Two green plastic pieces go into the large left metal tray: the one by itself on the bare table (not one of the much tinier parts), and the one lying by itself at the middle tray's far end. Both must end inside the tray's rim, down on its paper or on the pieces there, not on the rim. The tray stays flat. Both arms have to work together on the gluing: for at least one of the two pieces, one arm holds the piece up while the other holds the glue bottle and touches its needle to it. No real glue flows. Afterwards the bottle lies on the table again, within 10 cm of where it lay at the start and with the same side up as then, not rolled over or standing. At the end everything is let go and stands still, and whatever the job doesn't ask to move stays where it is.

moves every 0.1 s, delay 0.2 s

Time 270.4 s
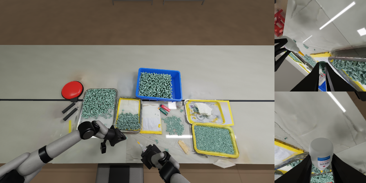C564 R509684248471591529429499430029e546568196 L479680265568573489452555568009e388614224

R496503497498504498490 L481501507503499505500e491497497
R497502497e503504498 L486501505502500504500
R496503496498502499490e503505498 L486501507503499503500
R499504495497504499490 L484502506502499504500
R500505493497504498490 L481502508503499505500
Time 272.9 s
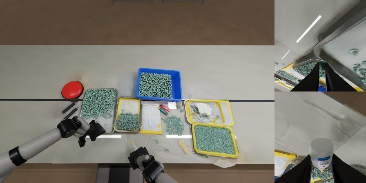C564 R496686247484594530411499454029e546571199 L446682275543590503440526576009e377598222

R494504494497503499490 L481500507503499504500
R493504494497503499490 L481499508503500504500
R492503496498502499490 L481499508503500505500e500485500
R495503495 L487498506503500503500e502485501
R496503496498502499490 L488496508503499502500
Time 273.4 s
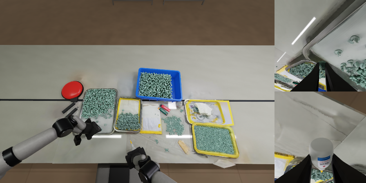C564 R493686247487595529409499459029e545572201 L438682277536593506438519576009e376595222

R496503497498503499490 L487496509503499502500
R493504496498502500490 L483499509503499504500
R493505496498502500490 L480500508503499505500
R494505496498503500490 L480500508503500504500e501487500
R494504497499503500490 L480499508503500504500e502486500
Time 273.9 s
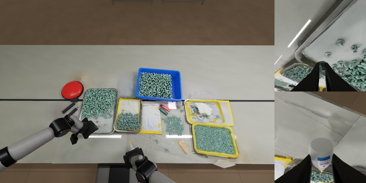C564 R491688246489595528407500463029e544574202 L433682279532594509437515577009e376591222

R494504497499502499490 L482497510503499504500
R494505496498502499490 L487495510504499503500
R495503497 L490498507503500502500
R497505497 L489503505502500502500
R498507497499501500490 L487507506502500503500e505494502
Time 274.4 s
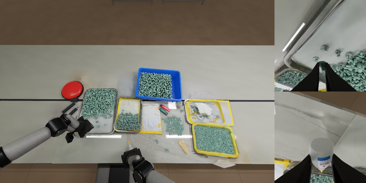C564 R488689246491596528405500468029e544576204 L426683281527596512437508577009e376588222

R498508497 L487509506502499503500e506494503
R499508497 L491506506502499502500
R500507499 L498502507503500500500
R501507499 L496504506
R501506499499501499490 L492505506502500502500e506496503
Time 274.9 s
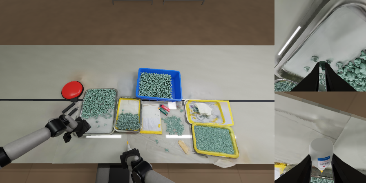C564 R486691245490596527405499469029e544578205 L421687282523596514436504577009e378587222

R501506499 L492506504e507495503
R501505499 L496504503502500501500
R501505499 L498498508
R502505499 L498500506
R502505499 L499503504
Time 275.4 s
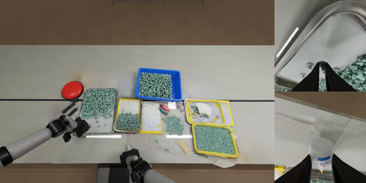C564 R486692245490596527405499470029e543579205 L418690283520597515436501577009e379587223

R502504499 L499504503e507498503
R502504499 L500504503e508498504
R502505499 L500503503
R502505499 L502500506
R502505499 L501502504
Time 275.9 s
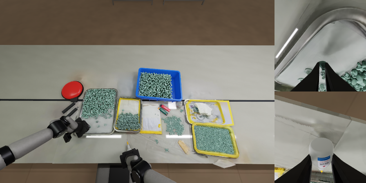C564 R486694245491596527405499470029e543580206 L417693283520597516436501577009e381587224

R501505499 L500503504
R501505499 L500504503
R502504499 L500504503
R502504500 L500504503e506500503
R502504500 L500502504e506498503
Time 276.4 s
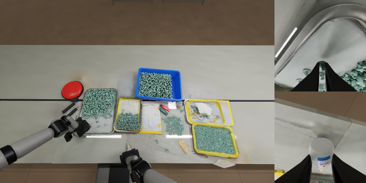C564 R486695245490596527405499470029e543580206 L417694283520597516436501577009e382588224

R502503500
R502502500 L501497504
R502502500 L500497504
R501502499 L500497504
R500501499 L499497503
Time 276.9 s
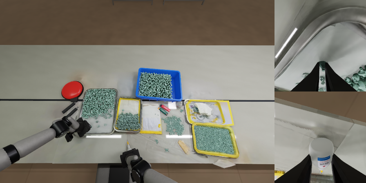C564 R487695245491596527405499470029e543581206 L418696283520597516436500577009e383588225

R500501499 L499499501
R501501499
R501501498
R501501498
R501501498
hold
R501501499499500500524 L500500500500500500516
R501500499499500500524 L500500500500500500516
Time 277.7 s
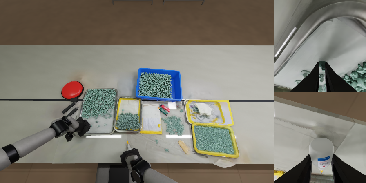C564 R486695245491596527405500470032e543581207 L418695284520596517436500577011e383588225

R500500500500500500518 L500500500500500500511
hold
R499499501
hold
hold
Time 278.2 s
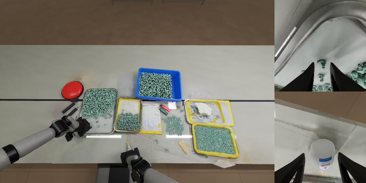C564 R487696245492596526405500470052e543579206 L418695284520596517436500577024e382586224

R500485501 L500487500500499500500
R500471501 L500473500501497499500
R498459513500502500500 L488459500502495500530
R498457525501504499500 L474455500502493500530
R496471527502504499492 L471470498502495501518
R497489518501502499492 L477486498501497501500
R498501511499502499486 L484496495500498500500
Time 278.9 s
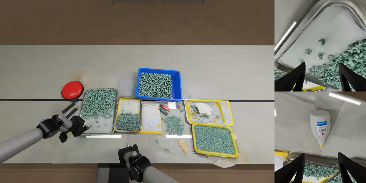C564 R484679254491595529404499473049e543573205 L413678284522595521431500572054e377578220

R498502512499502500491 L486496494
R496501513499502500495 L487495495500498500500
R496501513 L484494497
R495502513499501500500 L486494497501498500500
R496502512500502500500 L486494496e490498491
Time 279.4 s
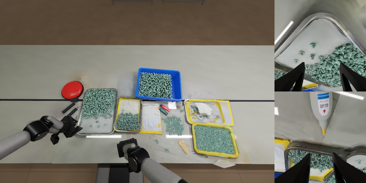C564 R484679259493596528403500476034e541573208 L407676282521595522428500570054e373574216

R496502512 L486495496500498499500
R496503512499502500500 L486496498
R496502514499502500500 L487499495
R496502513500502500500 L487499495500499500500
R496503513500502500500 L487499495
